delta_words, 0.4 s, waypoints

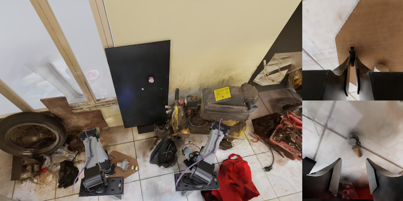R 264 1361 316, -21 95 23, 75 1 67, 52. L -322 1420 295, -19 98 2, 16 1 99, 10. Camera 1443, -2 84 54, 100 2 0

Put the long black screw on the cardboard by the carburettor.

R right 0 tipaway 0 L left 8 up 8 away 19 cw 1 open 22
